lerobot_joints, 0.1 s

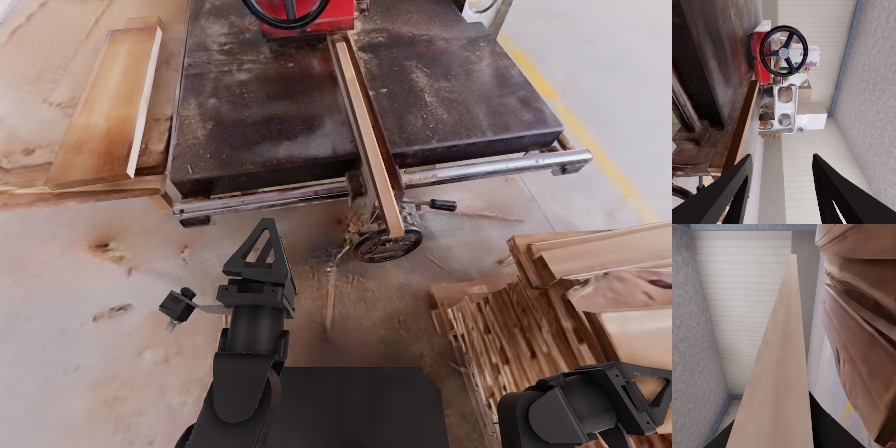R joints 38 -3 -5 -112 -86 16 -71, 238 -377 65, 25 -97 8, 0 -8 -100, 21. L joints -32 0 -21 130 77 7 14, 390 106 154, 100 -3 5, -5 -1 100, 47. Torso joints 52. Base. Camera 218 25 481, 50 0 -87, 0 -100 0
{"right_j1.pos": 37.8, "right_j2.pos": -2.9, "right_j3.pos": -5.2, "right_j4.pos": -112.4, "right_j5.pos": -85.9, "right_j6.pos": 16.1, "right_j7.pos": -71.0, "right_grip.pos": 21, "left_j1.pos": -32.2, "left_j2.pos": 0.4, "left_j3.pos": -21.2, "left_j4.pos": 130.3, "left_j5.pos": 77.1, "left_j6.pos": 7.2, "left_j7.pos": 14.0, "left_grip.pos": 47, "t1.pos": 52.4, "forward.pos": 0.0, "left.pos": 0.0, "turn_left.pos": 0.0}

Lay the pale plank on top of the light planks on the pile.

{"right_j1.pos": 38.0, "right_j2.pos": -2.8, "right_j3.pos": -5.1, "right_j4.pos": -112.9, "right_j5.pos": -85.4, "right_j6.pos": 15.3, "right_j7.pos": -70.2, "right_grip.pos": 0, "left_j1.pos": -32.2, "left_j2.pos": 0.4, "left_j3.pos": -21.2, "left_j4.pos": 130.3, "left_j5.pos": 77.1, "left_j6.pos": 7.2, "left_j7.pos": 14.0, "left_grip.pos": 48, "t1.pos": 52.4, "forward.pos": 0.0, "left.pos": 0.0, "turn_left.pos": 0.0}
